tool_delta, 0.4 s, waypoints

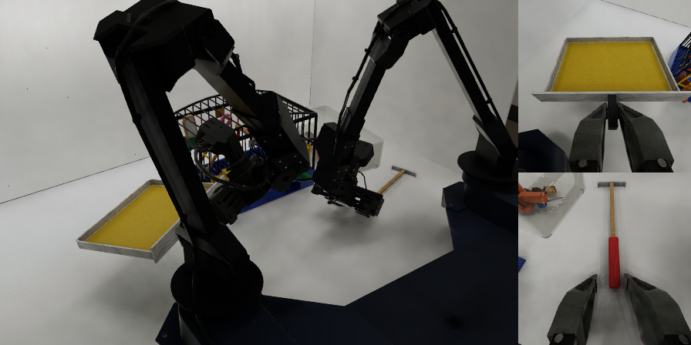R 219 653 988, 45 67 58, 79 0 -61, 37. L -89 499 728, -67 68 30, 40 0 92, 12. Camera 668, 0 50 87, 100 0 0

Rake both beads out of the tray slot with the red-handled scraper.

R502503505498501500496 L500500500500500500488
